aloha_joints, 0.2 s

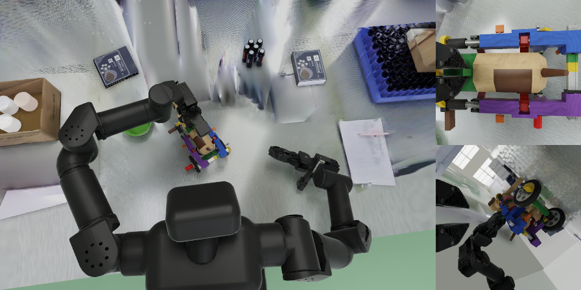R joints -169 -138 178 -76 122 -20 -83, 339 -270 138, 35 93 11, -69 18 70, 22. L joints -93 28 -105 -93 -3 5 -75, 466 54 168, 2 1 -100, -50 87 0, 10. Camera 43 -41 1224, 30 -1 -96, -4 -100 -1
[-1.627, 0.483, -1.824, -1.626, -0.055, 0.090, -1.310, 0.09, -2.956, -2.417, 3.102, -1.322, 2.131, -0.342, -1.448, 0.21]

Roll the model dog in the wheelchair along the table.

[-1.612, 0.538, -1.802, -1.691, -0.053, 0.222, -1.327, 0.00, -2.956, -2.417, 3.102, -1.322, 2.131, -0.342, -1.448, 0.21]
